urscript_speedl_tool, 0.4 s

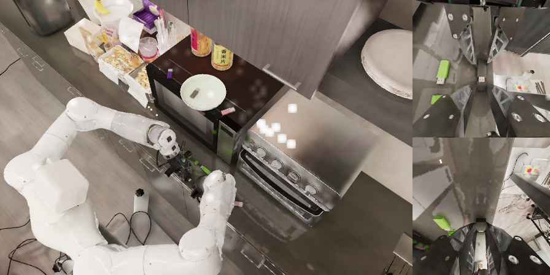R -43 1224 484, -39 85 36, -67 0 -74, 18. L -79 1229 516, 38 87 -33, -66 0 -75, 18. Camera 1242, 0 86 51, 100 0 0

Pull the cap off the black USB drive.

speedl(in_tool([0.004, -0.001, 0.003, 0.00, 0.00, 0.00]), a=5) # right
rq_move(255) # right
speedl(in_tool([-0.029, 0.002, -0.014, 0.00, 0.00, 0.00]), a=5) # left
rq_move(255) # left
